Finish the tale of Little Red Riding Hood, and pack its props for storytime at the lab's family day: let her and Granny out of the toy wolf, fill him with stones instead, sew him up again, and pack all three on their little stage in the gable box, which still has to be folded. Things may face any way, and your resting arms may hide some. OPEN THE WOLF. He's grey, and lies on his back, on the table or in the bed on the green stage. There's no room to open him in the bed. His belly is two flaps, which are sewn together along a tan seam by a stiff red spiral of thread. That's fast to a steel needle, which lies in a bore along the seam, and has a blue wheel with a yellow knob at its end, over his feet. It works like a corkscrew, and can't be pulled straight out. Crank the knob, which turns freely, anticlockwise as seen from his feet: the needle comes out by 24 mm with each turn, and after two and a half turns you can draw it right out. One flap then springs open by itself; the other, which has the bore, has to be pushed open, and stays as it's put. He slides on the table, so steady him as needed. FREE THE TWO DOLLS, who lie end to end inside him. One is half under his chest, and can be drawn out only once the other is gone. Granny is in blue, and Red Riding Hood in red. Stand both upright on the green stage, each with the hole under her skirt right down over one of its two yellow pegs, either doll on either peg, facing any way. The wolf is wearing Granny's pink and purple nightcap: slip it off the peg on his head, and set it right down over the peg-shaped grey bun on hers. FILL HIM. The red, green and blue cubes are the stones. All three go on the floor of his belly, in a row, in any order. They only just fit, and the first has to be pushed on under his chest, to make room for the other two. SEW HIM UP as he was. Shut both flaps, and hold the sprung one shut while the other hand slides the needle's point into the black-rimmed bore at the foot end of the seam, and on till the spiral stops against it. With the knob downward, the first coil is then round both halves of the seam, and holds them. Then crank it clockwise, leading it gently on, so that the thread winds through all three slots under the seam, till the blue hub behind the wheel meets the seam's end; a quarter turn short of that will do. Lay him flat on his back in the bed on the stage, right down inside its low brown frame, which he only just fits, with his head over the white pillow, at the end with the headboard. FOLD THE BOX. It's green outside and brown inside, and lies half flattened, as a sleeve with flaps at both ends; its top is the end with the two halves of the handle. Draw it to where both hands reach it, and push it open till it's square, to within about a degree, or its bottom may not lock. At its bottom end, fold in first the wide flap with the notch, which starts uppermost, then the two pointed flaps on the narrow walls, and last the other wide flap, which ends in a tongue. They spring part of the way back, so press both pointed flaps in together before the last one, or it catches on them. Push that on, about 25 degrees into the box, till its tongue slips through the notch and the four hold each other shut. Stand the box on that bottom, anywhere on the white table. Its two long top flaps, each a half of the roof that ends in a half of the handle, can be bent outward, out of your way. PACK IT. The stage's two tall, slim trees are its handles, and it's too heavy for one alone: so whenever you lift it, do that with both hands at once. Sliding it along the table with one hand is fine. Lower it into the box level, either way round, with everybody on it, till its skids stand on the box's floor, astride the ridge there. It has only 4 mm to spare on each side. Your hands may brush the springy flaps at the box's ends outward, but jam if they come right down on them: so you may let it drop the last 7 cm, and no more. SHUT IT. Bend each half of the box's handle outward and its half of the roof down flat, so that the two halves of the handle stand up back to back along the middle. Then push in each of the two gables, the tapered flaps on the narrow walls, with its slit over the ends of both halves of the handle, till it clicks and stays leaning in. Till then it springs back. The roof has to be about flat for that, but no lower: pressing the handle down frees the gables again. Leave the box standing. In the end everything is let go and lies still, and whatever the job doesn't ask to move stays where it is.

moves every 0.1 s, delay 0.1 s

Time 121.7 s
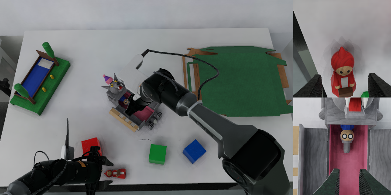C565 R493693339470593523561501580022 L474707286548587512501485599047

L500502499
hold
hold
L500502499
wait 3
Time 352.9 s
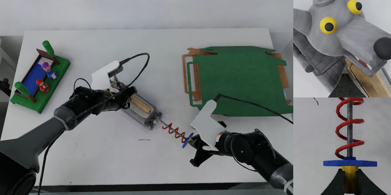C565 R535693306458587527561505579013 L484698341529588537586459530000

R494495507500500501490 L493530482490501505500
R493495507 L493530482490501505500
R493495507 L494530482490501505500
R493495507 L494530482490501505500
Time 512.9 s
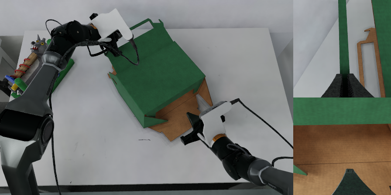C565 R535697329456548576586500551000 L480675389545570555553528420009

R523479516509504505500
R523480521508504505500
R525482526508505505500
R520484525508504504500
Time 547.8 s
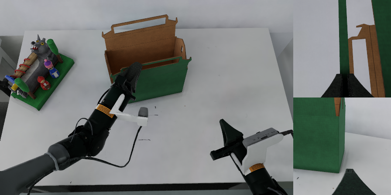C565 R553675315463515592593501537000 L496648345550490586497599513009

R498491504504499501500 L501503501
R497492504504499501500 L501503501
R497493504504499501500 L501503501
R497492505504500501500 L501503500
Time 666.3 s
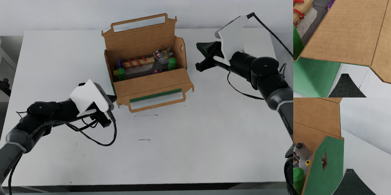C565 R540665371445547569578501562000 L480679335568556547556501417000

L523491496499506495500
L516492495499505495500
L512486495500504496500
L510479497500504496500
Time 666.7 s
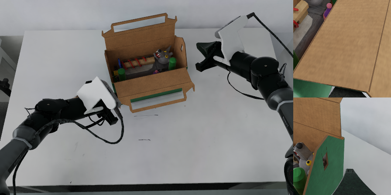C565 R540665371445547569578501562000 L483679336569556547556500417000

L508474498500504496500
L507471498501504497500
L506469498502504497500
L505468500502504497500
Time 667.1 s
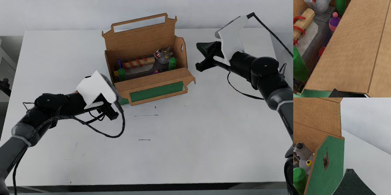C565 R540665371445547569578501562000 L484675338568555548558499418000

L503469503502504497500
L502472506502504497500
L501476509501503498500
L501481511501503498500
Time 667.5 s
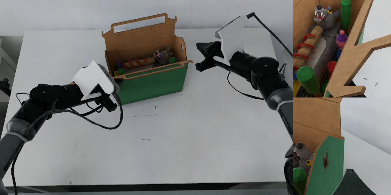C565 R540665371445547569578501562000 L484667342569553549557500418000

L501486513500503498500
L502489514500503498500
L503492514500503498500
L503494514501503498500
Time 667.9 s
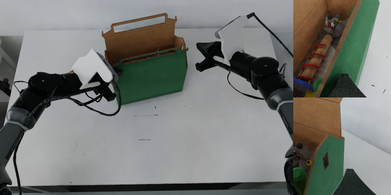C565 R540665371445547569578501562000 L483664348570553549557500418000

L503498513501503498500
L504500512501503498500
L504497506501503498500
L504494501501503498500
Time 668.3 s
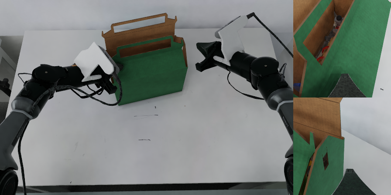C565 R540665371445547569578501562000 L484667353570553548557500418000

L503491497502503498500
L503490496502503498500
L496484491502502498500
L489478485501502498500
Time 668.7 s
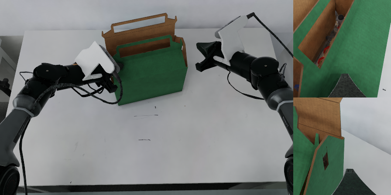C565 R540665371445547569578501562000 L483667354570553548557500418000

L483473483501502498500
L482472481501504498500
L480476494502507501500
L480479506504510502500
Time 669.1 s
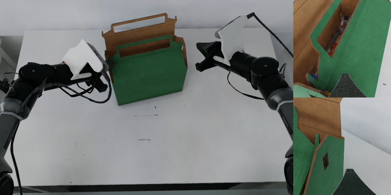C565 R540665371445547569578501562000 L477661353569553549557501418000

L487483507504509502500
L489489507503509502514
L490491507502508503507
L489490508502508502500
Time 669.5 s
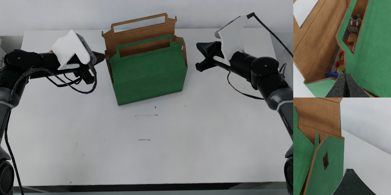C565 R540665371445547569578501562000 L470658358570554546552505415006

L493490504502507501500
L496492502502506500529
L498492501501505500529
L500492500501504500516
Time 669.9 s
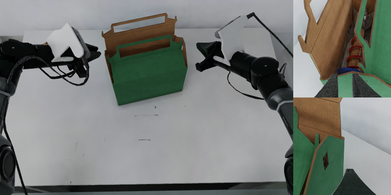C565 R540665371445547569578501562000 L467659362571556543548507412025

L501493499500503500532
L501494499500503499531
L502493498500503498517
L502493498500503498532
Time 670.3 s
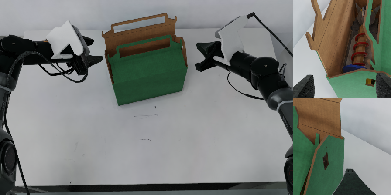C565 R540665371445547569578501562000 L466660364570558542546508412063

L501493499500502498530
L502491498500502498517
L502490496
L503489494501502498500
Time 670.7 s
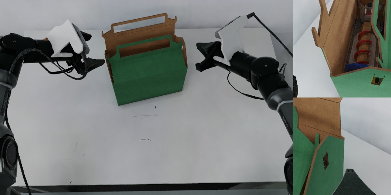C565 R540665371445547569578501562000 L465661365570559541546507412093

L504488493501503498500
L504488493501503498500
L504488493501502498500
L504489493501502498500
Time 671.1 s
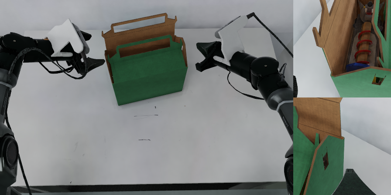C565 R540665371445547569578501562000 L465661366570559541546507412093

L504489493501502498500
L504488493501502498500
L504488493501502498500
L504488493501502498500
L504488493501502497500
L504488493501502497500
L503488494501502498500
L503488495502502498500
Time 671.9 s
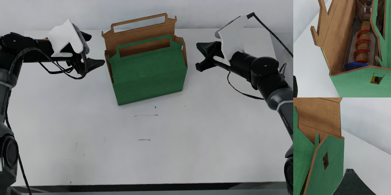C565 R540665371445547569578501562000 L465662365570559540546507411093

L503489495502502498500
L503489495
L503489495
L503489495
L503489495
L503489495
L503490496
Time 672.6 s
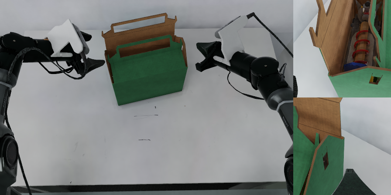C565 R540665371445547569578501562000 L465661365570559540545506411093

L502492498
L501496499
hold
hold
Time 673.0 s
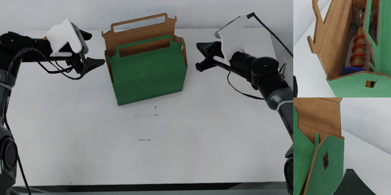C565 R540665371445547569578501562000 L466659364571557540545507411093

hold
L502503502
L504505504499500501500
L505508505
L506510507498500502500
L506511505498500503500
L504509504
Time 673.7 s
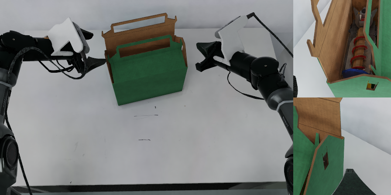C565 R540665371445547569578501562000 L467659365572558539543507410093

L510506505499502502500
L518504507499505501500
L525504508499507501500
L528504507499508501500
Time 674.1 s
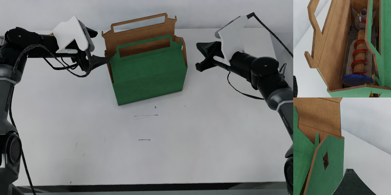C565 R540665371445547569578501562000 L470659367572558538541508409093

L528504506499508502500
L528503506499508502500
L528502505499508502500
L528501505499508501500
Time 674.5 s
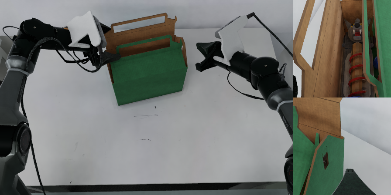C565 R540665371445547569578501562000 L479659369575559531532509406093

L519502503499505501500
L510502501
L505503496500501501495
L505503492500500501495
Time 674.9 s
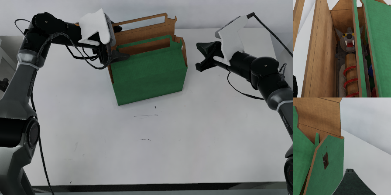C565 R540665371445547569578501562000 L485659369577559525525508404093

L506504489499500501490
L506502488500500501490
L507500487501500501490
L507501487501500501490
